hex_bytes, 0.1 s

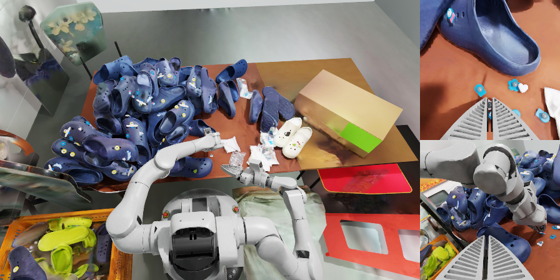R 67 1075 533, -85 28 44, 52 41 75, 4. L -23 1277 784, -13 89 43, 95 -1 30, 5. Camera 1298, 0 84 55, 100 1 0

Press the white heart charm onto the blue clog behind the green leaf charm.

800800800800800800F6A800800800800800800FDD
